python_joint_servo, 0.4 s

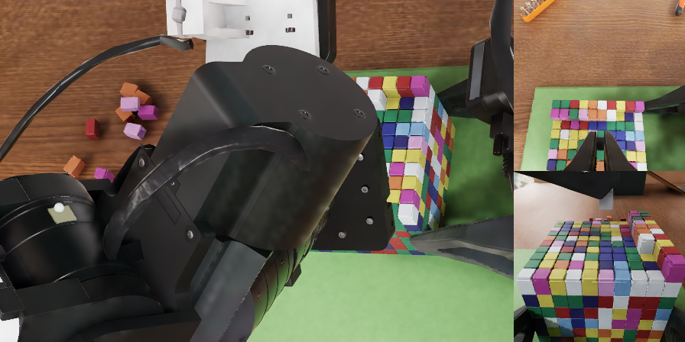R joints 15 135 48 58 -74 -28, 326 10 28, -2 99 -14, 100 2 0, 81. L joints -47 91 45 -7 -35 -36, 323 50 103, 75 3 -66, 3 -100 -1, 6. Camera 25 -203 698, 37 41 -83, 18 -91 -37
right.servo_j([0.269, 2.351, 0.832, 1.013, -1.291, -0.493])
right.gripper.move(0.081)
left.servo_j([-0.818, 1.583, 0.793, -0.130, -0.607, -0.634])
left.gripper.move(0.006)

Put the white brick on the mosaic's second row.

right.servo_j([0.269, 2.351, 0.833, 1.011, -1.292, -0.495])
right.gripper.move(0.078)
left.servo_j([-0.831, 1.637, 0.826, -0.085, -0.596, -0.610])
left.gripper.move(0.003)
